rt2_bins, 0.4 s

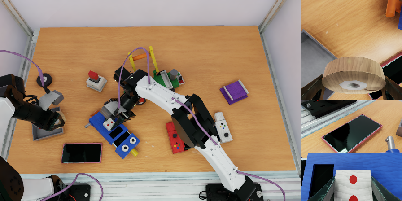R 250 146 66, -60 63 -50, 70 71 6, 36. L 255 340 102, 10 -30 -95, -49 -85 22, 63. Camera 0 -3 863, 40 -1 -92, -1 -100 1

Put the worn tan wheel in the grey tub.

0 128 128 128 128 128 128 198 134 143 124 155 153 125 119
